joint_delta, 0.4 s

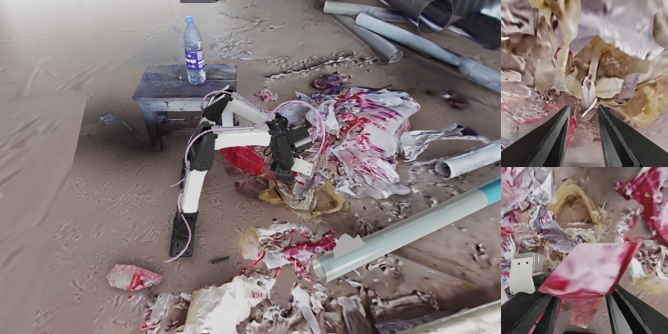R joints 15 107 98 -65 -5 38, 401 -52 185, 26 15 -95, -36 -90 -24, 54. L joints -14 115 89 -61 -7 -1, 383 100 82, 7 11 -99, -20 -97 -12, 37. Camera 214 -970 1075, 3 74 -67, 100 -5 -1

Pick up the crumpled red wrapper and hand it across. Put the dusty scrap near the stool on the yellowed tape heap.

R500500500500500500493 L545358367595496574501
